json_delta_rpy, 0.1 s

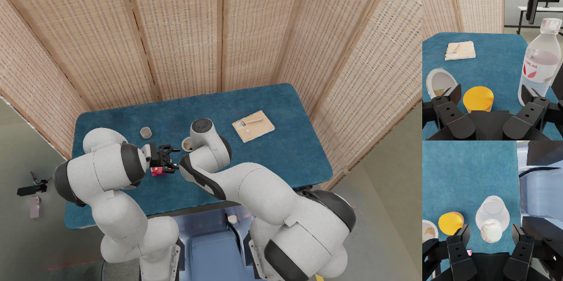R 308 20 231, 0 0 -100, -100 -1 0, 60. L 392 140 152, 16 -91 -37, -99 -17 0, 85. Camera -147 10 1235, 50 -2 -86, -6 -100 -1

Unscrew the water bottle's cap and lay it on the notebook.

{"right": {"grip": 0.66}}
